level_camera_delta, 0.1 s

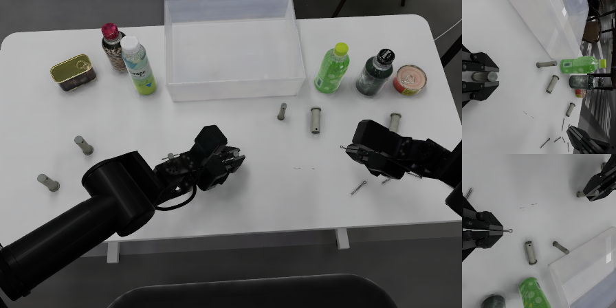R 273 755 313, -39 82 42, 37 -28 89, 2. L 12 801 317, 67 57 47, 57 0 -82, 14. Camera 846, 0 93 38, 100 0 0

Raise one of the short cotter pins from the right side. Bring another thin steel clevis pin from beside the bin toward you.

R459496493513480499498 L502500500500500500514
